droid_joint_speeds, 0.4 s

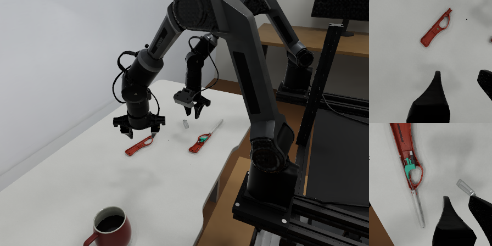R joints 30 133 -76 0 38 -48, 337 -98 73, 1 2 -100, 98 -21 0, 35. L joints -3 116 -59 -43 30 92, 379 196 151, 21 -36 -91, -87 -48 -1, 58. Camera -15 738 611, 35 -76 -54, -91 -42 0

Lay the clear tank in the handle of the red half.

[-0.09, 0.06, -0.10, -0.02, 0.05, -0.78, 0.66, -0.10, 0.59, -0.79, 0.19, 0.41, 0.22, 0.42]
